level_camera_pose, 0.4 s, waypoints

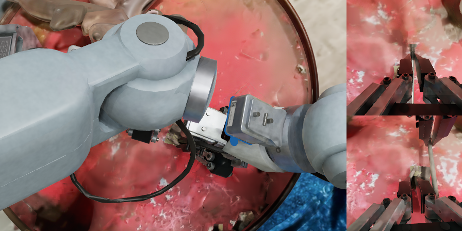R -90 675 165, -67 72 17, 25 0 97, 9. L -130 653 202, -17 97 16, 29 -11 95, 7. Camera 701, -14 94 29, 99 15 0
R478669291433572517525500597009 L468663301483597516529489595007

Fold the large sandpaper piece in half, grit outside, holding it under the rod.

R478669291433572517525500597000 L467665299483597516529490595000
